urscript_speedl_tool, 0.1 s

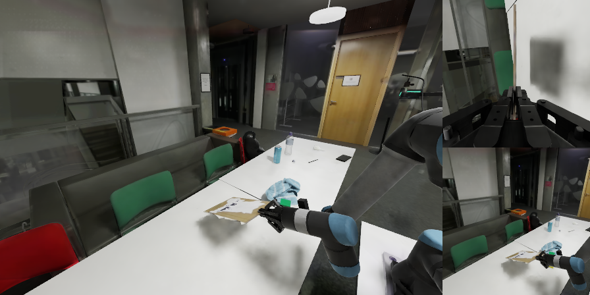R 162 496 532, -61 41 68, 20 91 -36, 4. Camera 720, -1 36 93, 100 2 0

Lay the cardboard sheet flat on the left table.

speedl(in_tool([-0.156, 0.198, -0.137, 0.04, 0.00, -0.16]), a=5)
rq_move(254)
